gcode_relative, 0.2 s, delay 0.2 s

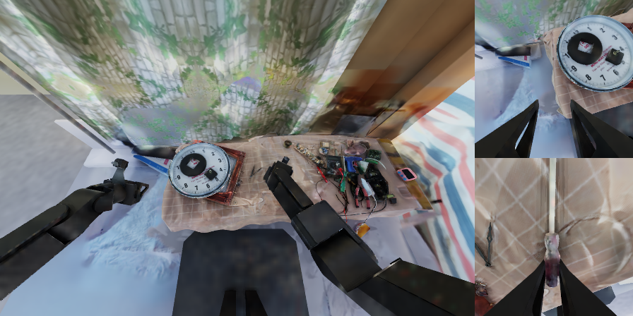R 474 -155 25, 7 -5 -100, -50 -87 1, 19. L 411 376 170, 55 -11 -83, -19 -98 1, 51. Base. Camera 217 24 700, 51 -1 -86, 0 -100 1

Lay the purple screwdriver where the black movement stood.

T1 G91 G1 X2.8 Y0.8 Z-1.6 A0.0 B0.0 C0.0 S6.0
T2 G91 G1 X0.0 Y0.0 Z0.0 A0.0 B0.0 C0.0 S51.6
